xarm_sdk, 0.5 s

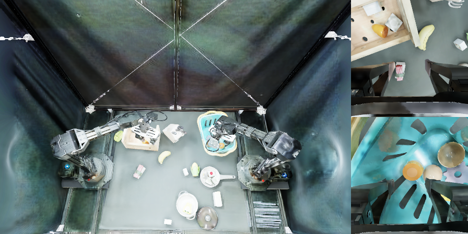R 168 -283 92, -20 -19 -96, 56 78 -27, 44. L 130 148 180, -18 -13 -98, -37 -91 19, 52. Camera -230 7 1225, 44 -1 -90, 1 -100 1
right.set_servo_cartesian([168.2, -282.9, 91.6, -164.3, -3.0, 143.5])
right.set_gripper_position(603)
left.set_servo_cartesian([130.2, 148.0, 179.7, 169.0, 6.6, -23.6])
left.set_gripper_position(721)

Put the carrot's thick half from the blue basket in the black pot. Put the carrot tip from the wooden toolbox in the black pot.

right.set_servo_cartesian([168.2, -282.6, 91.8, -164.4, -3.1, 143.6])
right.set_gripper_position(623)
left.set_servo_cartesian([192.3, 187.7, 132.9, 168.3, 9.3, -25.7])
left.set_gripper_position(653)
